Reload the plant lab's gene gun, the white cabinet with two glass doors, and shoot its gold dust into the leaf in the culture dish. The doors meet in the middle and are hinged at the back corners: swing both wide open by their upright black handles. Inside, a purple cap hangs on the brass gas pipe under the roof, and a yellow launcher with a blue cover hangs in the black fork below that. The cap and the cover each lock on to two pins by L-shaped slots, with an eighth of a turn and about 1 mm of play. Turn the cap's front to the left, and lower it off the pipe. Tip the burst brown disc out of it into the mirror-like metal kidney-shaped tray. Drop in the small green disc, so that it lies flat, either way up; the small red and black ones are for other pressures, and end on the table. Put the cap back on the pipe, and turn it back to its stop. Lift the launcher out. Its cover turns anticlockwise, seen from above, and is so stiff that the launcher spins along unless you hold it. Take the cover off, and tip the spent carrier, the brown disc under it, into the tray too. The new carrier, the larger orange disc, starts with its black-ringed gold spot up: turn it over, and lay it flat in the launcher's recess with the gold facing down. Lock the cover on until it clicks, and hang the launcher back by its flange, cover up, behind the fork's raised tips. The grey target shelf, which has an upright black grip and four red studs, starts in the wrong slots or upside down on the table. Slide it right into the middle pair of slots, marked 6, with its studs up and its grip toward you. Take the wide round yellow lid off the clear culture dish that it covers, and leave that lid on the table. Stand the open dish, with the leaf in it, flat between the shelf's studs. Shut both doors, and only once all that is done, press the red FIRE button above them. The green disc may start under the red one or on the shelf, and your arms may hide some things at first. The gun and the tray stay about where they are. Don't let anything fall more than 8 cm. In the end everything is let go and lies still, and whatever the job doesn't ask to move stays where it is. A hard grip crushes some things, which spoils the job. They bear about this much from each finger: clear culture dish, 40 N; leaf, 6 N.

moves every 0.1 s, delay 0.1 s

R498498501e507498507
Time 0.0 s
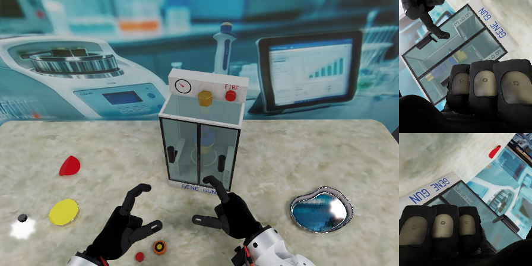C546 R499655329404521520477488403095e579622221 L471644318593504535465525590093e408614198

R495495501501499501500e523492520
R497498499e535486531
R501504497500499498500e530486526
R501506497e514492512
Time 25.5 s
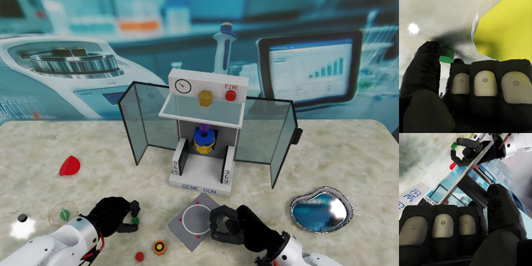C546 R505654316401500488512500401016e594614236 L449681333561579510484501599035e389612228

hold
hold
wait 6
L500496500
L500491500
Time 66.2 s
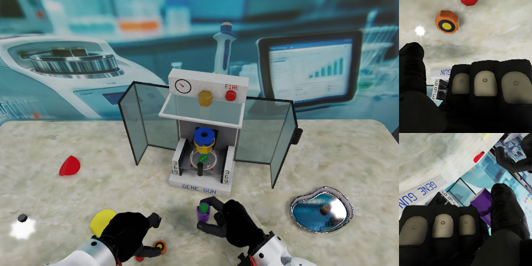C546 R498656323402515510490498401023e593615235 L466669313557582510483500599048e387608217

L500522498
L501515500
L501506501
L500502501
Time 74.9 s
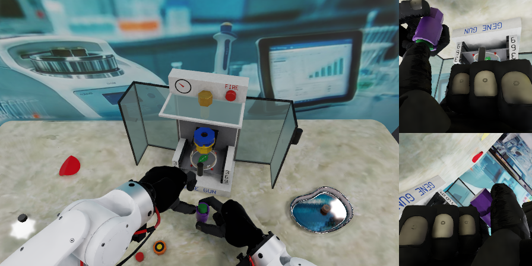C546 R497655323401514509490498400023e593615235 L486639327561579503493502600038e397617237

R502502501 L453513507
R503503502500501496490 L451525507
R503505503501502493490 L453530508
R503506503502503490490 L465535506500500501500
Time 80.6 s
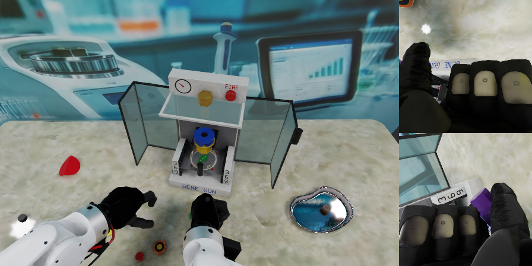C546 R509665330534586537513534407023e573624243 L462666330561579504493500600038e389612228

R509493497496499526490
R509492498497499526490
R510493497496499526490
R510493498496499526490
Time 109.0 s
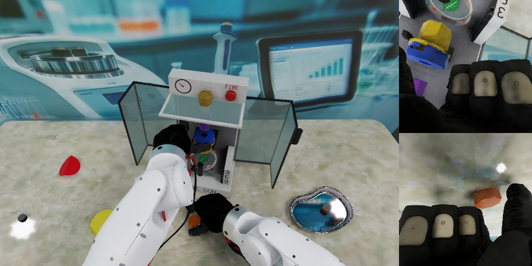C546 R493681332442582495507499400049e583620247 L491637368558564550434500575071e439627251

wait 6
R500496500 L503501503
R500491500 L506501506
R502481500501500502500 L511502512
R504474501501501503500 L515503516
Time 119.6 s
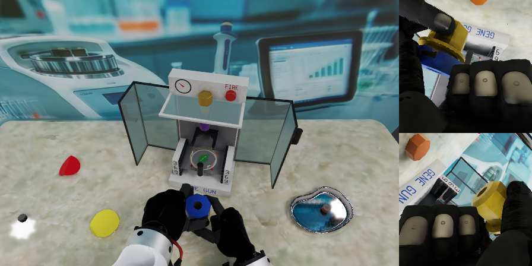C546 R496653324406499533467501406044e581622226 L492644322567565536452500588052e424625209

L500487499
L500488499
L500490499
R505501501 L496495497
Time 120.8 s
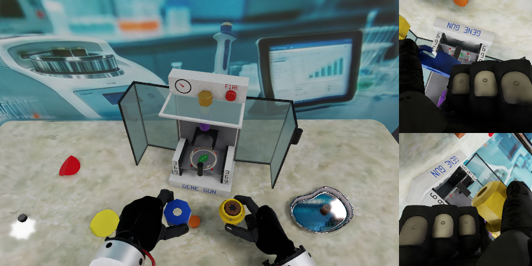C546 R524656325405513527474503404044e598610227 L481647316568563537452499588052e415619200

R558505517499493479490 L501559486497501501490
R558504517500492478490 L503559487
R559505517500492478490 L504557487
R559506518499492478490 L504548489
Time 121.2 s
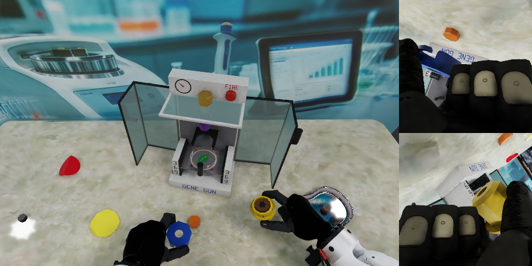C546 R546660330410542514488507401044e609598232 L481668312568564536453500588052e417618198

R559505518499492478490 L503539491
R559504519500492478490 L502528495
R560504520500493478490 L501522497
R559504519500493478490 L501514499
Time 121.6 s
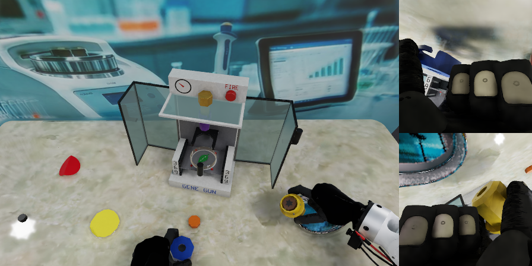C546 R569664335427569501503505400044e614590238 L482680310568565536453501588052e420620199

R558504519500493478490 L500510498
R552503517500495476490 L500505498499500500528
R545502516502497473490 L501503499499500500528
R532500511503497473490 L501501499500500500514
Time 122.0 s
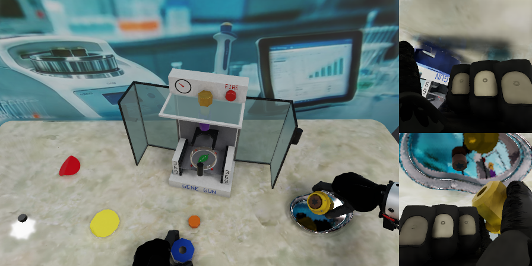C546 R591667340457590495514501401044e615586242 L482682310568565535453501588072e421620200

R521499508504498473490
R512498504504498473490 L500502498
R506499501504498473490 L500502498
R502500500504499474490
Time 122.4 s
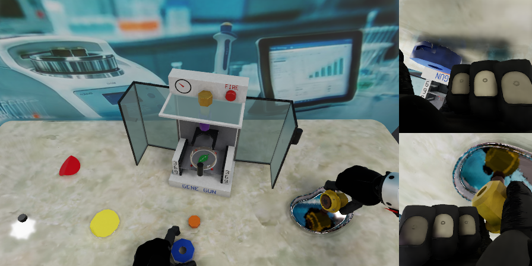C546 R599668342498600500516500401044e617581241 L482682310568565535453501588074e421620200

R500500499505499475490
R499500499504499479490
R498501499503499483490
R498500500502500488490
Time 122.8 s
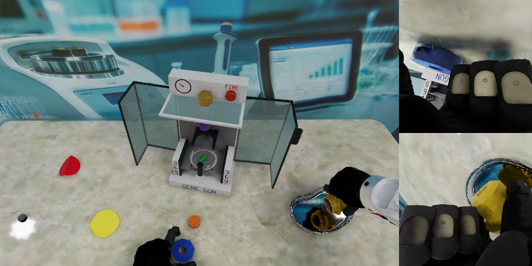C546 R601668342531595505516500401044e618580241 L482682310568565535453501588074e421620200

R497500501502500493490
R498499502502500497490
R499499501
hold
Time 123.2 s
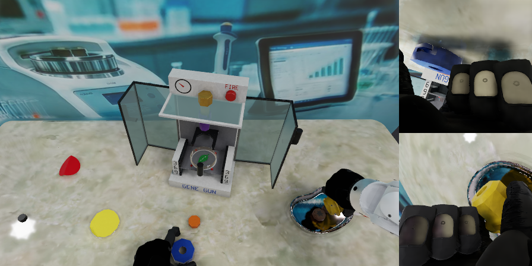C546 R600668342537593506516500401044e617581241 L482682310568565535453501588074e421620200

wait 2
R499498501500500503490 L500495500
R497498501499500505490 L500490500
R497497501498500509490 L500481503500502501500
R496496502498500514490 L501475505
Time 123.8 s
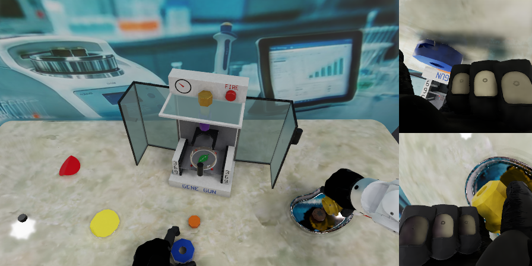C546 R598668341528596504517500401044e617580241 L482680310567566534454502589074e419620201

R495494503497501519490 L504474518500508504493
R494494503496501523490 L507478527499514508493
R489493502498502525490 L507479541500518511488
R485492501499503525490 L511481546499521512491
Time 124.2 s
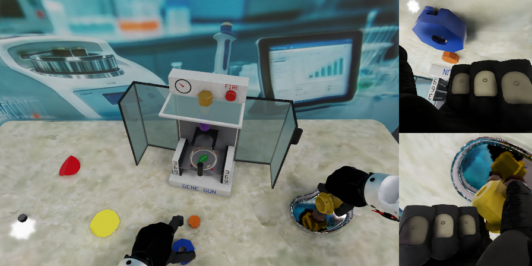C546 R593666342495600500516501401044e618580240 L485673318565574519470501595064e414622211

R475495495499504525490 L509487542499518511492
R469496493500506525490 L507493535500514509500
R461496490501506525490 L506505520500509505500
R458497488502507525490 L504512512500505502500
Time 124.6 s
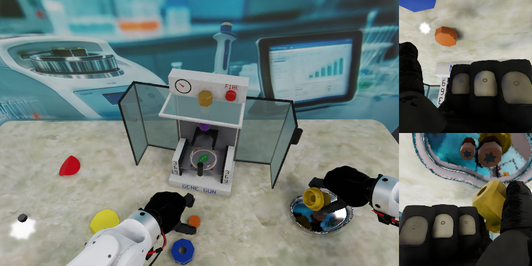C546 R580663340459591503507506400044e617581239 L488670332557582506490499600055e412626228

R454497486503508525490 L504515503
R452497485502508525490 L504511502
R449497484502509525490 L503505501
R449496485503510525490
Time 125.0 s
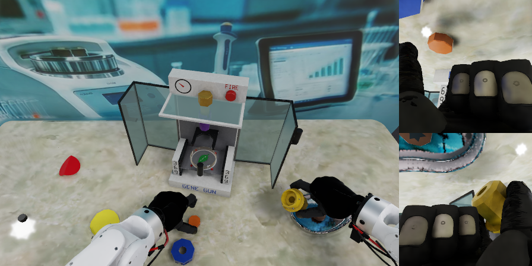C546 R561660336430570515490511401044e615586235 L488676332557582504492501600055e413626231

R448497483503509525490 L501497502
R448497483503509525490 L501497502
R447497484503510526490 L501498501
R446496484503510526490
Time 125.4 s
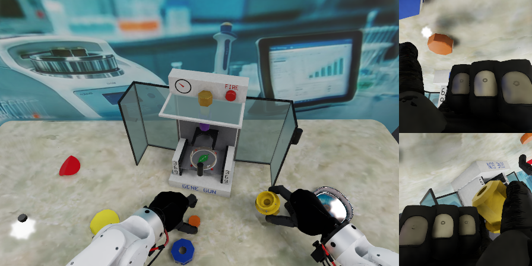C546 R540658331413539530472511404044e608598230 L489675332557582504492501600055e413626231

R449496485502509524490
R452497486502509523490
R462498489502507518490
R469500490501505513490
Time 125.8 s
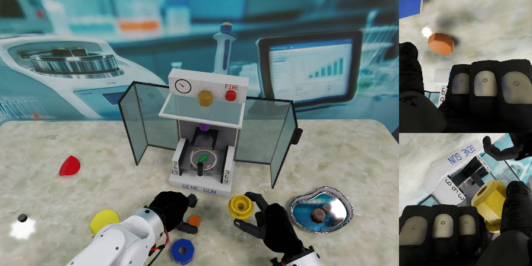C546 R521655325409509541459503409044e596612225 L489675332557582504492501600055e413626231

R480500494501504509490
R483500495501503507490
R492500497500501504490
R497500499
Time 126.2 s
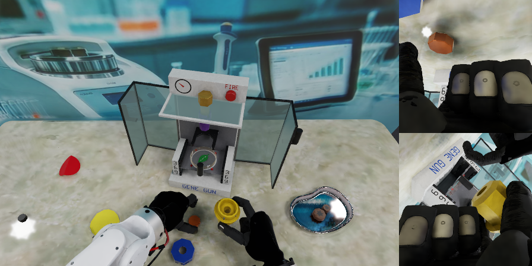C546 R514655324411500545455500411044e589617223 L489675332557582504492500600055e413626231

R501501500
hold
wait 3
L502503500
L504505500500501500500
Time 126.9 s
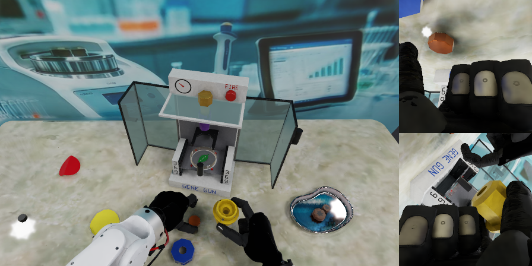C546 R514655324411500545455500411044e589617223 L489675333557582504492500600055e414626232

L504509500
L502510500
L502510499
L502509499
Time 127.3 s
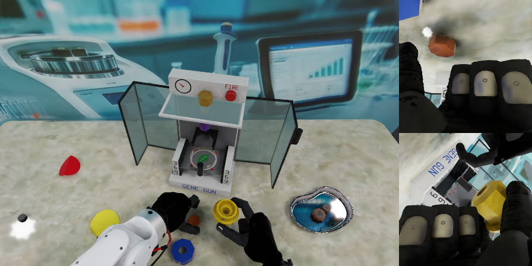C546 R514655324411500545455500411044e589617223 L490678333557582504493500600055e415626232

L502507499
L500507499
L500508499
L500507499
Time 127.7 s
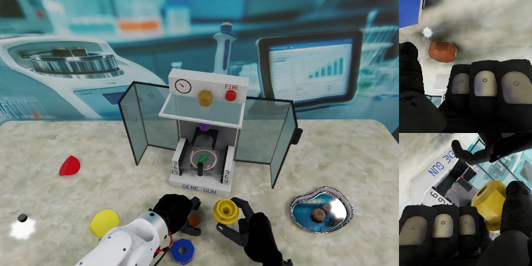C546 R514655324411500545455500411044e589617223 L491680333557582504493500600054e415627232

L500504499500501501461
L500501500500501501461
L499501500500500500488
L499502499500500500489
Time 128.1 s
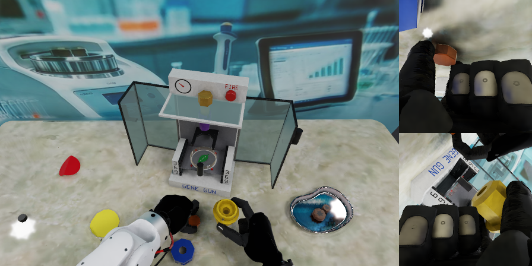C546 R514655324411500545455500411044e589617223 L491680333557582504494500600029e416627233

L499502499499500500489
L499502499
hold
hold
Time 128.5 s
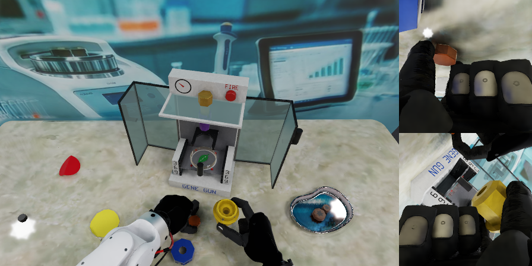C546 R514655324411500545455500411043e589617223 L491681333557582503494500600029e415627233

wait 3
L499497500
L499492500
L500480500
L502470500
L506458498
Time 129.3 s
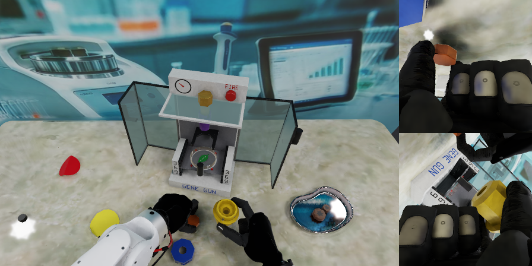C546 R514655324411500545455500411043e589617223 L491675332556583502494501600029e414626233

L510451496
L516445493
L518443492
L521441491
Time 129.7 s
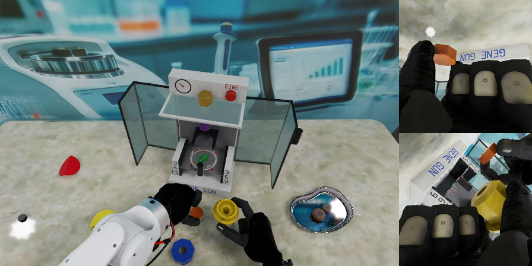C546 R514655324411500545455500411043e589617223 L495657329556583502494502600029e415626233

L521440491
L520445491502499499490
L520449492
L520460493
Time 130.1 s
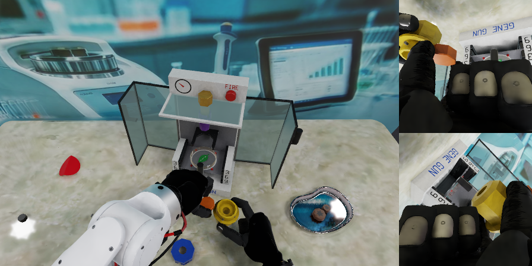C546 R514655324411500545455500411043e589617223 L502637325555583503493502600029e419627238

L518469495
L516485496
L515494497
L514508499
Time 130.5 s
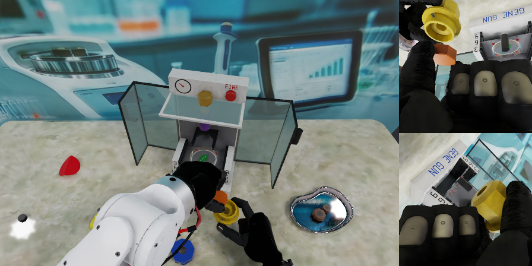C546 R514655324411500545455500411043e589617223 L508631323556583503493501600029e424628241

L514516501
L511516500
L508511499
L505503500
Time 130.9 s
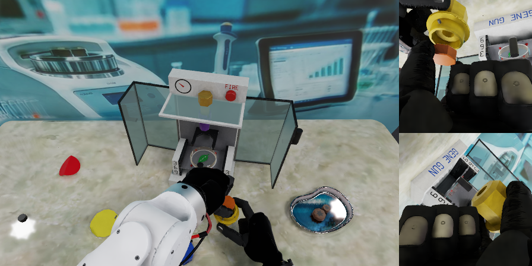C546 R514655324411500545455500411043e589617223 L512636323556583503493501600029e425628240

L502500500
L501498501
L501498501
L502498500
L502497500
L501498500
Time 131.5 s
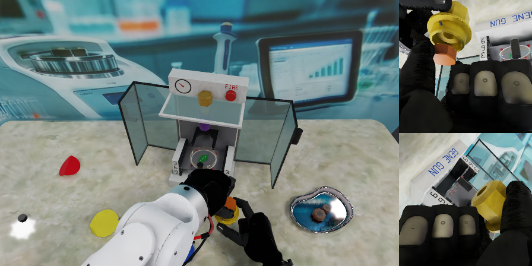C546 R514655324411500545455500411043e589617223 L512637323556583503493501600029e425629240

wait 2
L499502500502500501490
L498505500503500503490
L498506499502500503490
L499507499
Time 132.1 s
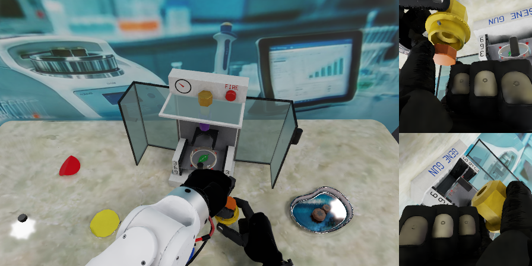C546 R514655324411500545455500411043e589617223 L512637323555584506493497600029e425629240

L498509500501500502490
L498509500
L499507499
L499507500
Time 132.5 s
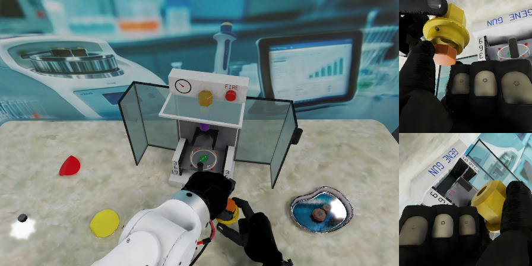C546 R514655324411500545455500411043e589617223 L512639323554584507493496600029e425629239

L498506500
L498504500
L499502500
L499502500
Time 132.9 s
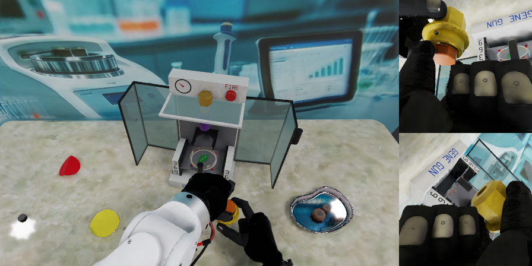C546 R514655324411500545455500411043e589617223 L512641323553584507493496600029e424629239

L499502500
hold
hold
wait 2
L500500500500500500522
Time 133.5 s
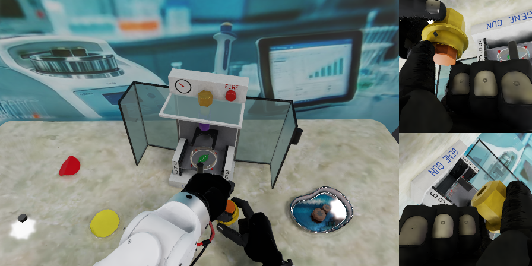C546 R514655324411500545455500411043e589617223 L512641323553584507493496600029e424628239

L500500500500500500522
L500500500500500500512
hold
hold
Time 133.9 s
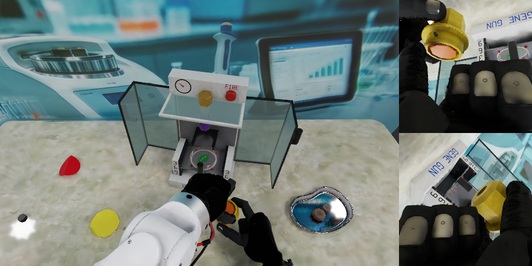C546 R514655324411500545455500411043e589617223 L512641323553584507493496600044e424628239

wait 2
L498495499
L496491499
L492484499
L488480499
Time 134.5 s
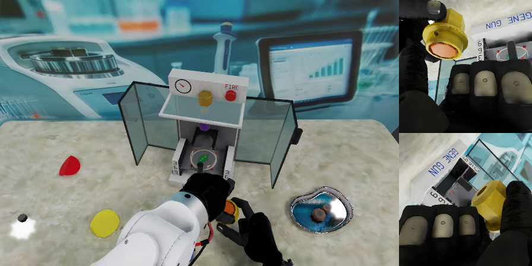C546 R514655324411500545455500411043e589617223 L510639322553585506493497600044e422628238

L479488496502496497505
L473498494502494495505
L465514487500491494508
L459519486501489492507
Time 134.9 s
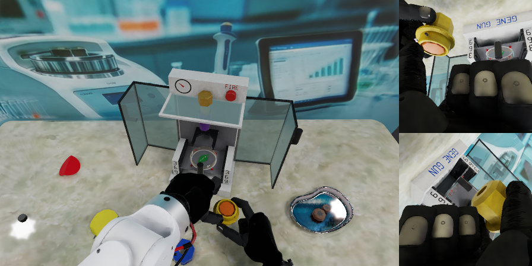C546 R514655324411500545455500411043e589617223 L500637320557581513485495599051e415626229

L460533482500488491511
L463541481501486491509
L469550479500486491510
L473556479499487492508
